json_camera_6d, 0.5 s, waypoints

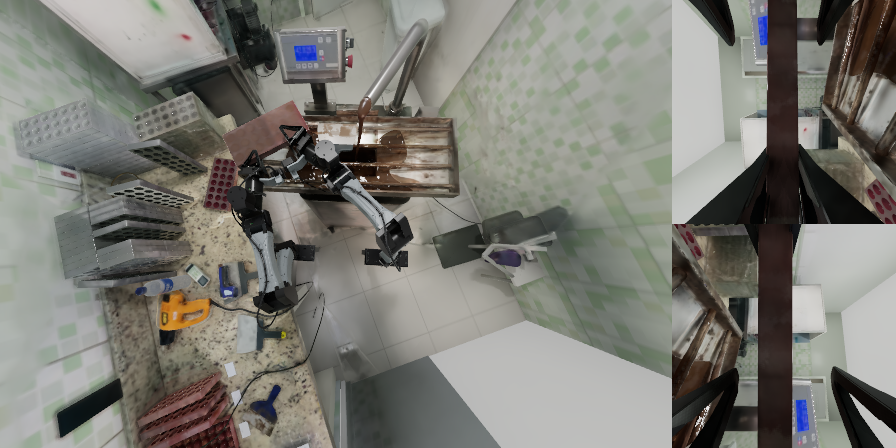R -165 -295 643, -81 -57 11, -4 -12 -99, 92. L -273 -233 645, 1 -99 14, 4 14 99, 24. Camera 957, -3 -12 -99
{"right": {"position": [-0.165, -0.295, 0.643], "rotation": [-0.582, 0.810, -0.078, -0.040, -0.125, -0.991], "gripper": 0.092}, "left": {"position": [-0.273, -0.233, 0.645], "rotation": [0.999, 0.004, -0.037, 0.036, 0.137, 0.990], "gripper": 0.024}}

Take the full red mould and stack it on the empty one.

{"right": {"position": [-0.161, -0.292, 0.646], "rotation": [-0.582, 0.810, -0.079, -0.045, -0.129, -0.991], "gripper": 0.092}, "left": {"position": [-0.272, -0.233, 0.642], "rotation": [0.999, 0.005, -0.036, 0.035, 0.132, 0.991], "gripper": 0.000}}
